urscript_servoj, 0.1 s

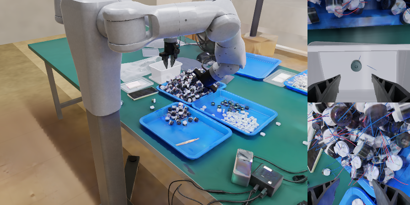R joints 6 -61 -57 -67 119 36 44, 430 -95 91, -16 64 -75, 41 -65 -64, 38. L joints 7 -71 24 -35 -24 14 -69, 551 213 81, -1 -1 -100, -100 -1 1, 37. Camera -391 -798 651, 55 66 -51, 77 -63 0
servoj([0.0984, -1.0639, -0.9911, -1.1688, 2.0852, 0.6271, 0.7751]) # right
rq_move(139) # right
servoj([0.1235, -1.2461, 0.4265, -0.6195, -0.4262, 0.2401, -1.2067]) # left
rq_move(139) # left

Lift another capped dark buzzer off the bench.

servoj([0.0753, -1.0371, -0.9732, -1.1722, 2.1131, 0.6174, 0.8209]) # right
rq_move(138) # right
servoj([0.0887, -1.2240, 0.4279, -0.6657, -0.4228, 0.2607, -1.2206]) # left
rq_move(138) # left
